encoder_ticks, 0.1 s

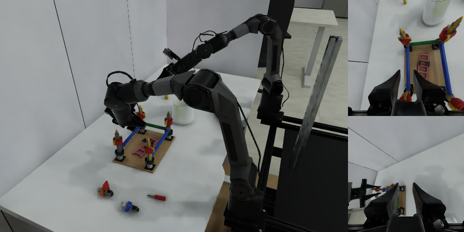R joints 33 101 -68 19 7 25, 424 -37 162, 67 47 -57, 5 -80 -60, 33. L joints 1 108 -84 -34 61 107, 421 213 107, 20 -48 -85, -98 -5 -21, 31. Camera -31 842 643, 34 -77 -55, -91 -41 0
2425,3196,1271,2269,2130,2335,33,2064,3282,1088,1661,2741,3268,31

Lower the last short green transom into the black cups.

2379,3211,1229,2195,2197,2364,32,2065,3283,1082,1664,2746,3264,32
